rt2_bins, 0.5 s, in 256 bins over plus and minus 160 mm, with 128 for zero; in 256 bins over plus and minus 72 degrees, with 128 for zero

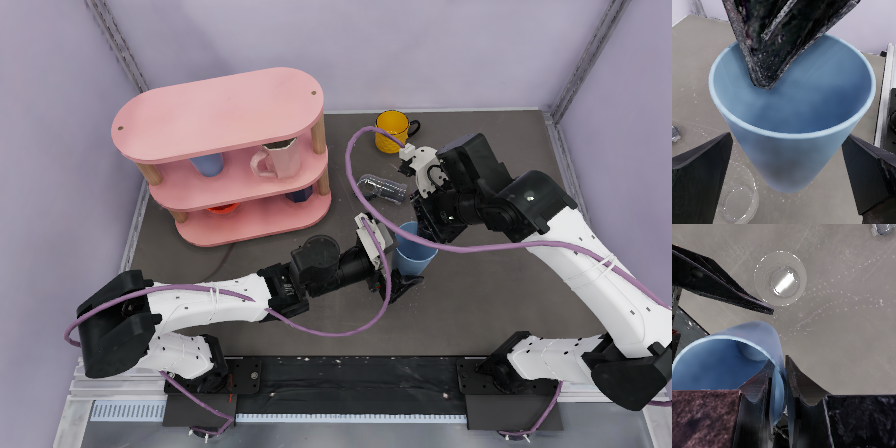R 207 -118 274, 38 47 -80, 69 -72 -10, 7. L 176 -90 230, 37 -92 -9, -93 -37 1, 88. Camera -165 10 960, 49 4 -87, 1 -100 -4

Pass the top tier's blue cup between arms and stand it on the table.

0 119 44 90 122 128 102 255 141 210 137 114 124 141 0
